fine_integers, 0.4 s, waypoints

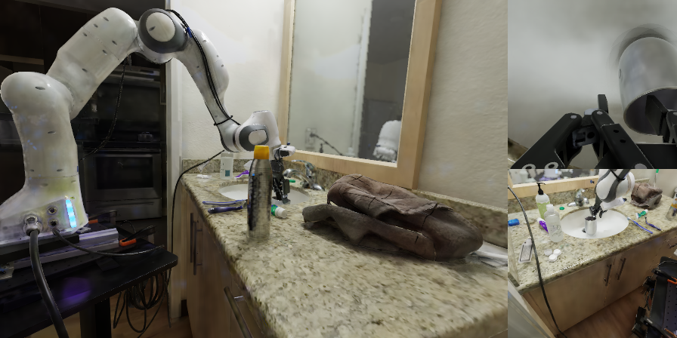R 620 -344 -29, 23 -17 -96, 52 86 -3, 43. Camera -213 -811 219, 80 58 -14, 59 -80 4
61976,-34370,-2890,7608,27632,-1515,4304

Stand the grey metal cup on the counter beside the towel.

63619,-35210,-4947,7549,27374,-1582,4354
